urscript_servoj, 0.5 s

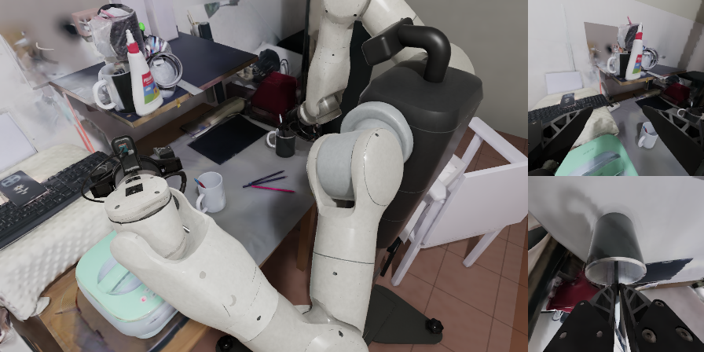R joints 41 -102 -86 -126 27 40 -5, 440 -196 115, 70 -15 -70, 21 98 0, 6. L joints 120 -46 -159 -122 -49 52 -49, 357 399 378, 88 -39 -28, -39 -92 2, 82. Camera -131 574 752, 48 -55 -68, -76 -65 -2
servoj([0.7219, -1.7875, -1.5085, -2.2050, 0.4702, 0.7056, -0.0886]) # right
rq_move(237) # right
servoj([2.0885, -0.8069, -2.7776, -2.1287, -0.8564, 0.9159, -0.8630]) # left
rq_move(0) # left

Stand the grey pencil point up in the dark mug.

servoj([0.7178, -1.7885, -1.5086, -2.2045, 0.4712, 0.7094, -0.0891]) # right
rq_move(202) # right
